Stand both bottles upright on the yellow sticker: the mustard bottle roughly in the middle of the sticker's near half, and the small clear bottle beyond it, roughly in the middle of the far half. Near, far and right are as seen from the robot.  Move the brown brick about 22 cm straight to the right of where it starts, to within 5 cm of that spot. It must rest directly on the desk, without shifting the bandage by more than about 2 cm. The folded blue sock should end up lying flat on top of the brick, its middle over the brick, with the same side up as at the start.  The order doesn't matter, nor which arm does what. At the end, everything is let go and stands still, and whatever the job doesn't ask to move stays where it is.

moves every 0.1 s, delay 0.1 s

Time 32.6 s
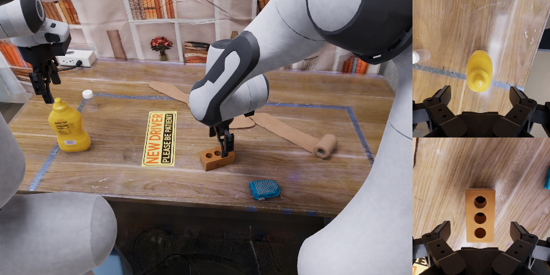C544 R520666406500600500536500407085e558524330 L403630420500600500512499401085e438516319

R499526501 L501540502501504500500
R500523501 L501535502501503500500
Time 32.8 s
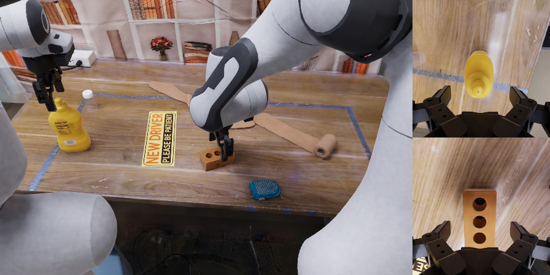C544 R520671406500600500536500407085e557526333 L403638420500600499509499400085e438517323

R500519502 L501528501
R500511501 L500516501
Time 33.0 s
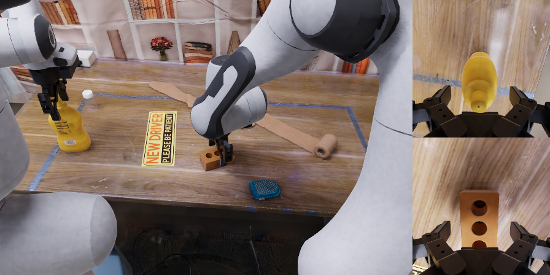C544 R520676406500600500536500407085e557529336 L403646420500600500508500400085e437519327

R499508501 L500512501
R499503501500499500460 L500506500500501500460
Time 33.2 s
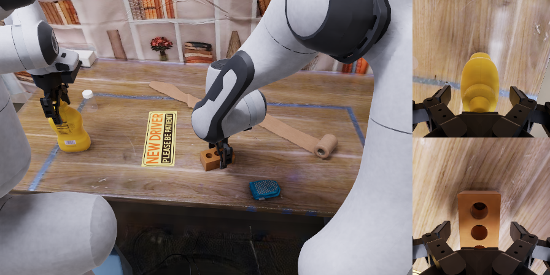C544 R520678406500600500536500407085e556530338 L403649421500600500508500400085e437520329

R500501501500499500460 L501502500500501500460
R500499501500500500460 L501500500500500500460
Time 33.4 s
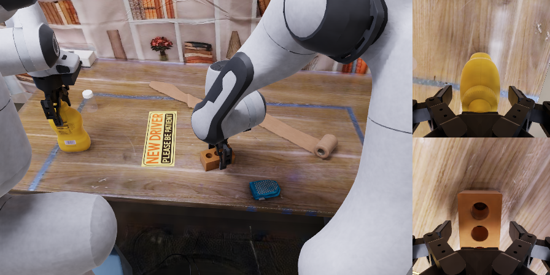C544 R520679406500600500537500407078e556531338 L403650421500600500507500400077e437520330

R500500500500500500460 L500500499500500500460
R501500500500500500460 L500500499500500500460
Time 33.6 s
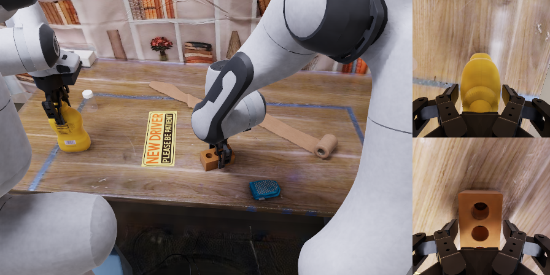C544 R520679406500600500537500407060e556531338 L403650421500600500507500400060e437520330

R501500500500500500460 L500500499500500500460
R501494500500500500460 L500494499500500500460
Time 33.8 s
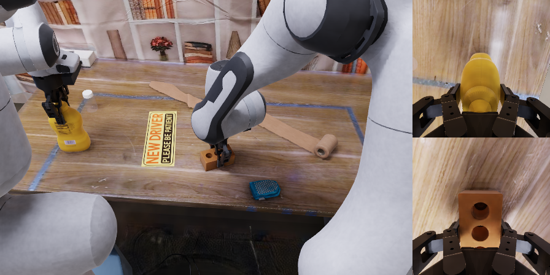C544 R520679406500600500537500407048e556531338 L403650421500600500507500400054e437520330

R500488500500500500460 L500488499500500500460
R500479499500500500460 L500479499500500500460
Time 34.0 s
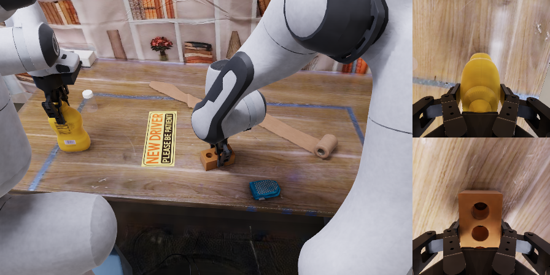C544 R520677406500600500537500407047e556530337 L403649421500600500507500400054e437520329

R500475498 L500475499
R500481498 L500480500
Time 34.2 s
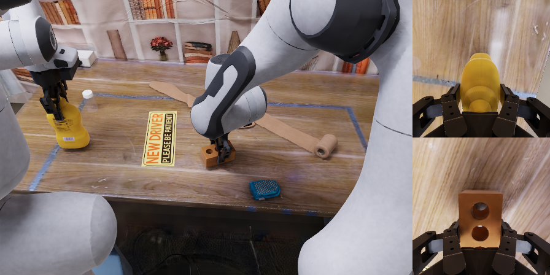C544 R520673406500600501537501407047e557528335 L403644421500600500507500400054e437519326

R500488499 L500487500
R499496499 L499495500
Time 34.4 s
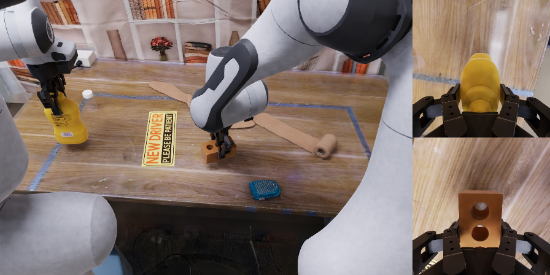C544 R520669406500600501537501407047e558526332 L403641421500600500507500400054e438518324

R500498499 L499498499
L500498499
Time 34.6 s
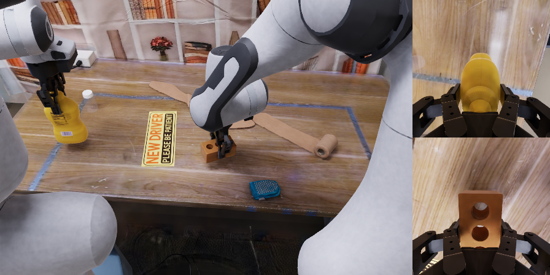C544 R520669406500600501537501407047e558526332 L403640421500600500507500400054e438518324

hold
L500498500
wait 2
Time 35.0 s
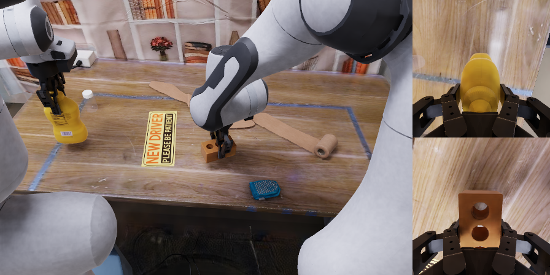C544 R520669406500600500537500407047e558526332 L403640421500600500507500400054e438518324

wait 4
R508500500 L510500500
R516500499 L521500500
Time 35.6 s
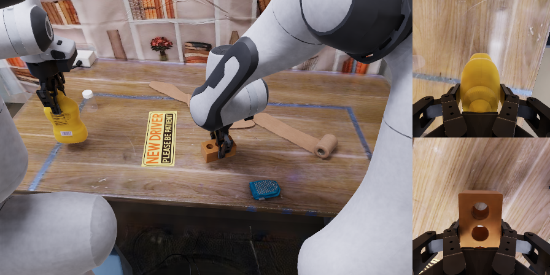C544 R521668406500600500537500407047e558525331 L404640421500600500507500400054e438518323

R533500499 L542499499
R543499500 L554499499
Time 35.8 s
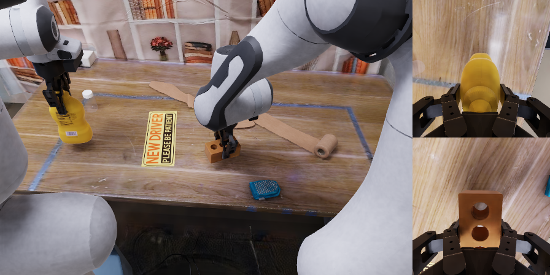C544 R525668405500600500537500407047e560525330 L409640420500600500507500400054e439517322

R552500500 L561499499
R553500500 L561500499
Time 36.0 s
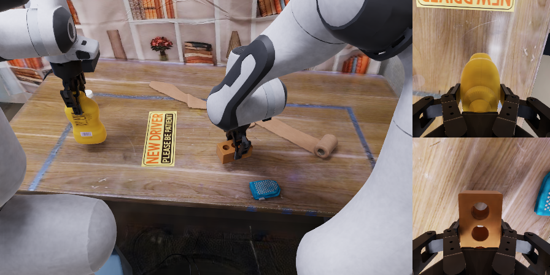C544 R535668405500600500537500407047e563523329 L422639420500600500507500400054e441516320

R552500499 L560500499
R553499499 L561499499
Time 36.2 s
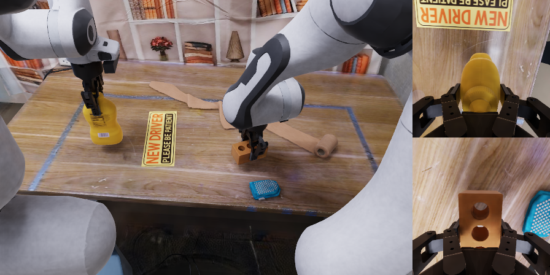C544 R547668404500600500537500407047e566522327 L435639419500600500507500400054e444516318

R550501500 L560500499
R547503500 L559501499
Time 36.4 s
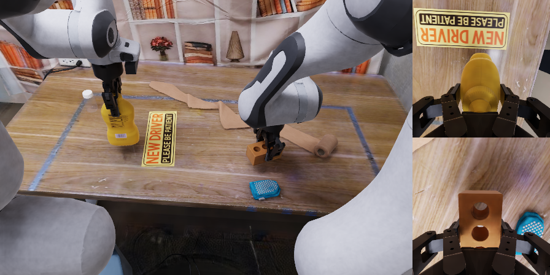C544 R558668404500600500537500407047e569521326 L448639418500600500507500400050e446515317

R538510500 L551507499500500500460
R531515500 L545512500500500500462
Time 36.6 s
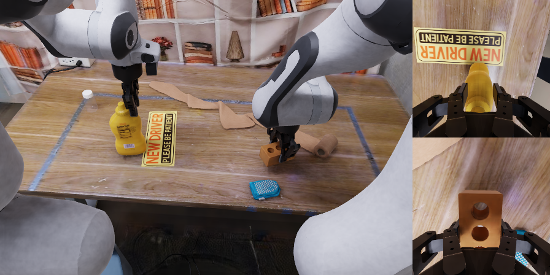C544 R568669403500600500537500407047e572521326 L461639417500600500506500400034e448515317

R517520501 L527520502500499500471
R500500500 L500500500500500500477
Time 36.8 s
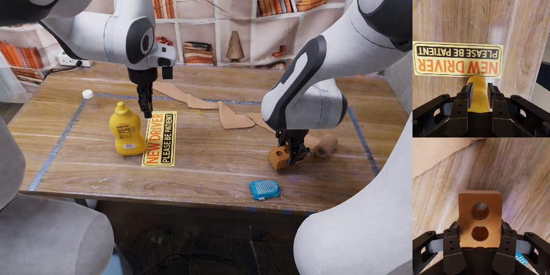C544 R574672402500600500537500407047e573522328 L469642416500600499507499400019e449516318

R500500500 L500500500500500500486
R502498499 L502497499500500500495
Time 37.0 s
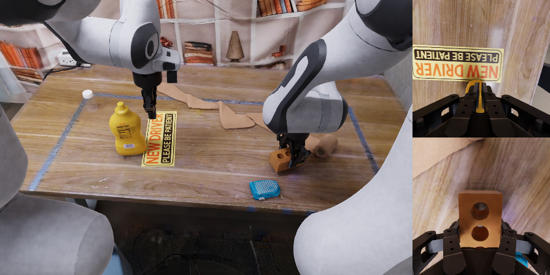C544 R574673403500600500537500407047e574523329 L469642417500600499507499400003e450516320

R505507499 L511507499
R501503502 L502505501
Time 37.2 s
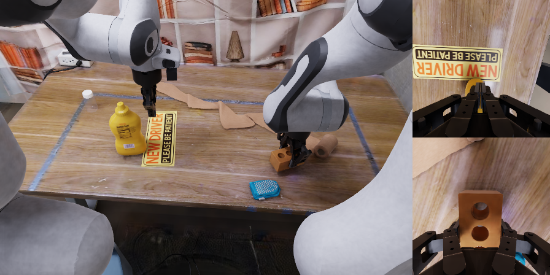C544 R574673402500600500537500407047e574523328 L471642416500600499507499400002e450516319

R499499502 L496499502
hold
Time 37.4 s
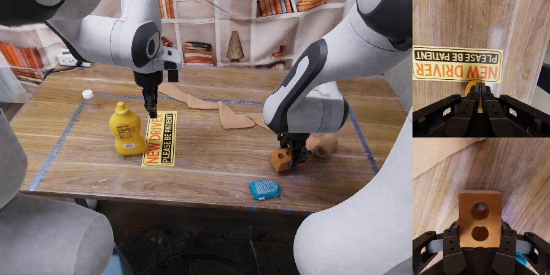C544 R574673402500600500537500407047e574523329 L471643416500600499507499400002e450516319

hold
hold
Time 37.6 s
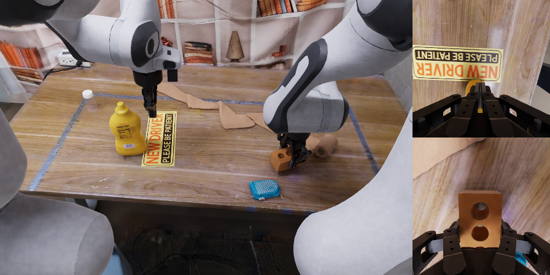C544 R574673402500600500537500407047e574523329 L471642416500600499507499400002e450516319

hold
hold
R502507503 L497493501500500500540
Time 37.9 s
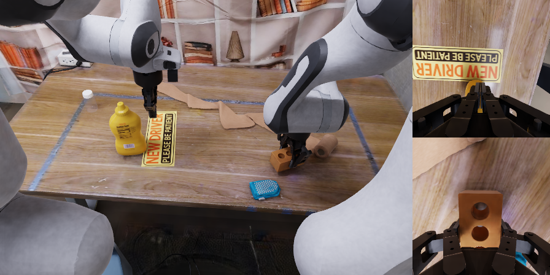C544 R574673402500600500537500407047e574523329 L471643416500600499507499400002e450516319

R503514505 L494484501500500500540
R503517505 L483473500500501500540
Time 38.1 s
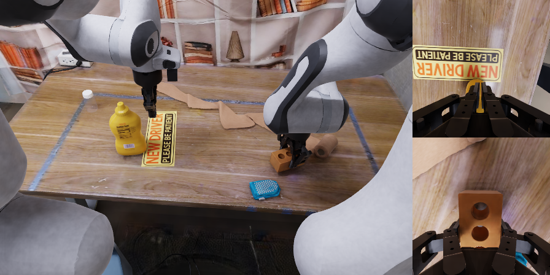C544 R575675402500600500537500407047e574524330 L470641416500600499507499400009e450516318

R501514503 L474467499500501500540
R499505501 L466477499500500499540
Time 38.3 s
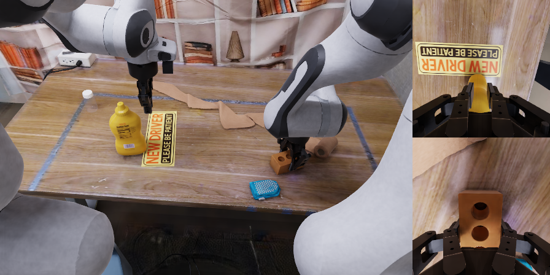C544 R576678403500600500537500407047e575526333 L466635417500600500506500400025e449515315

R499503500 L466487500500501499540
R499503500 L472498500500501500540
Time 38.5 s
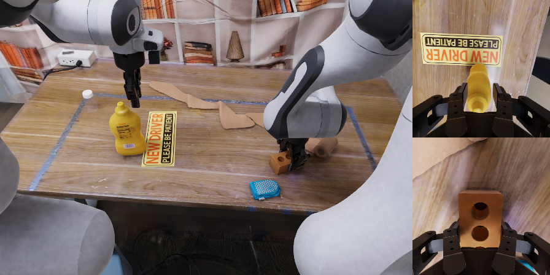C544 R576679403500600500537500407047e575526334 L459630417500600500506500400042e447514311

R499503500 L477499500500501500539
R499503500 L485499500500501500530
